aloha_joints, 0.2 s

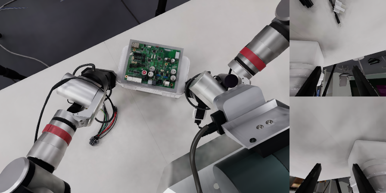R joints -70 -44 104 -112 150 -75 54, 228 -166 86, 23 -19 -95, 58 82 -2, 75. L joints -53 40 -59 -78 -139 -41 72, 433 127 94, 39 -26 -88, 57 82 1, 76. Camera 146 102 933, 17 -9 -98, -46 -89 0
[-0.920, 0.703, -1.026, -1.355, -2.428, -0.709, 1.250, 0.88, -1.217, -0.766, 1.821, -1.954, 2.609, -1.313, 0.936, 0.87]

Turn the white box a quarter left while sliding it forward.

[-0.906, 0.696, -1.015, -1.378, -2.469, -0.726, 1.198, 0.90, -1.229, -0.775, 1.814, -1.946, 2.629, -1.295, 0.905, 0.89]
